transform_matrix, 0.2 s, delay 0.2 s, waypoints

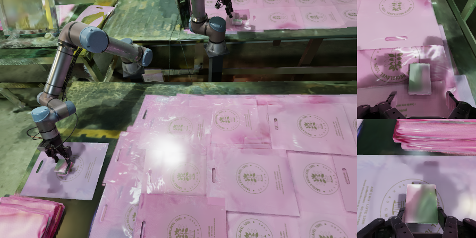R 689 -768 49, 40 -12 -91, -29 -96 0, 61. L -280 547 73, 18 38 -91, 90 -43 0, 87. Camera 1285 -136 1051, -57 3 -82, 21 97 -10
right matrix: 0.870 -0.287 0.401 0.689 -0.262 -0.958 -0.118 -0.768 0.418 -0.002 -0.909 0.049; gripper: 0.061
left matrix: 0.392 0.901 0.185 -0.280 0.819 -0.433 0.377 0.547 0.420 0.004 -0.908 0.073; gripper: 0.087

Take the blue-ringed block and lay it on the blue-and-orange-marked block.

right matrix: 0.870 -0.287 0.401 0.688 -0.261 -0.958 -0.118 -0.767 0.418 -0.002 -0.908 0.043; gripper: 0.021
left matrix: 0.389 0.903 0.183 -0.279 0.820 -0.430 0.377 0.553 0.419 0.003 -0.908 0.064; gripper: 0.088
